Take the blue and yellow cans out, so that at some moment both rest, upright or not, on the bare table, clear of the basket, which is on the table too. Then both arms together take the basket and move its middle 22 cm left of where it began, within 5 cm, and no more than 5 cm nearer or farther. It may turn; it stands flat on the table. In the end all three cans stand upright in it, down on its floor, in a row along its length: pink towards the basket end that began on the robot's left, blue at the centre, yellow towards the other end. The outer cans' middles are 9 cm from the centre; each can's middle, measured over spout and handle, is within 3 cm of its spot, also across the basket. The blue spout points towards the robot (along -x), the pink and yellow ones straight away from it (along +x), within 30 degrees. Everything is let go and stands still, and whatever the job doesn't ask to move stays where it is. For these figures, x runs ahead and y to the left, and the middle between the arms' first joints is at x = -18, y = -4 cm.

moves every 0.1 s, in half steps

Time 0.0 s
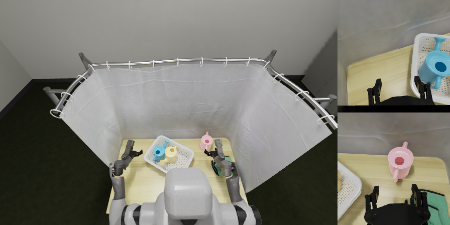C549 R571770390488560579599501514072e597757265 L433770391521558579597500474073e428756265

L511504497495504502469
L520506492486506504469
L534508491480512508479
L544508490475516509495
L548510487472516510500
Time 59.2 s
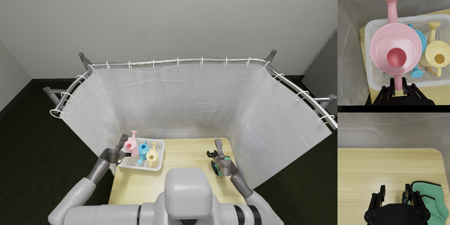C549 R573772387493567574600501509045e624740273 L419762376505587549599501489015e388692272

L472512494
L480512496
L483512498
L486512497
L488510498
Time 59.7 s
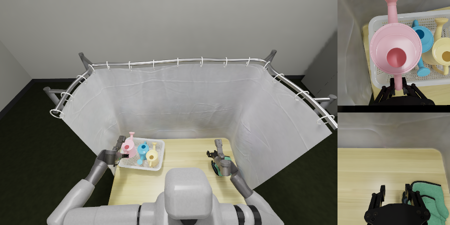C549 R573772387493567574600501509045e624740273 L415765376505588548599501489015e388692271

L488510498
L487508500
L488508498
L491506500
L496502500
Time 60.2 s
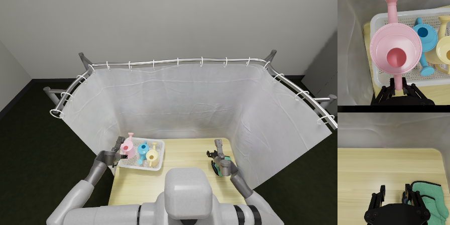C549 R573772387493567574600501509045e624740273 L412767375505588548599501489015e388692270

hold
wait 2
L500520500
L502540501
L505558496
L506562497
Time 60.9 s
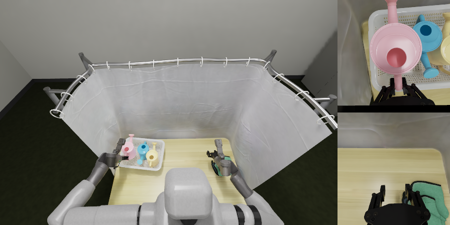C549 R573772387493567574600501509045e624740273 L413774376505587549599501489015e388692272

L505564496
L505564496
L505564496
L505564496
L505558496
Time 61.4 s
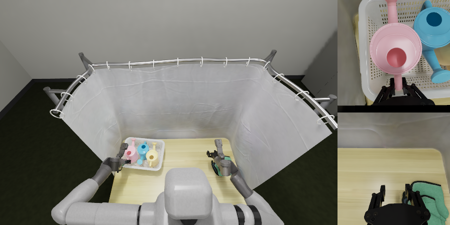C549 R573772387493567574600501509045e624740273 L414790376505587549599501489015e388694277

L505552496
L502534496
L501520498
L500506500500500500527
L500502500500500500527
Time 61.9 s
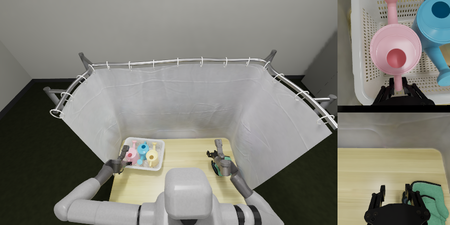C549 R573772387493567574600501509045e624740273 L414796375505587548599501489027e388695280

L500500500500500500523
L500500500500500500506
L500480496
L500462491
L504434488501502498500
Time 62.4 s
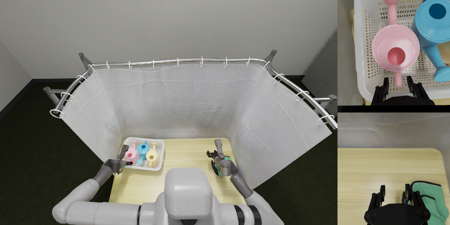C549 R573772387493567574600501509045e624740273 L414793374505588548599501489041e388694278

L507418483
L512416482503504499500
L515424481503506499500
L516442483503506499500
L513454489502506501500
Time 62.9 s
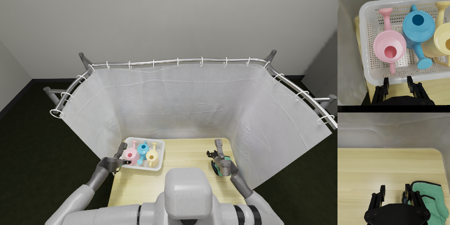C549 R573772387493567574600501509045e624740273 L416774369507588548599500485041e388692266

L508476493
L504490500
hold
hold
hold
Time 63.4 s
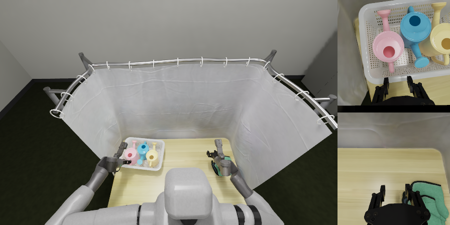C549 R573772387493567574600501509045e624740273 L417772368507587548599501484041e388692265

hold
hold
hold
hold
hold
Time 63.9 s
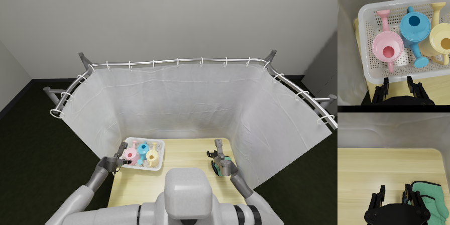C549 R573772387493567574600501509045e624740273 L417772368507587548599500484041e388692265

hold
hold
hold
hold
hold
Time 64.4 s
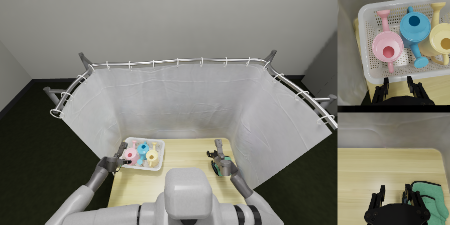C549 R573772387493567574600501509045e624740273 L417772368507587548599500484041e388692265

done
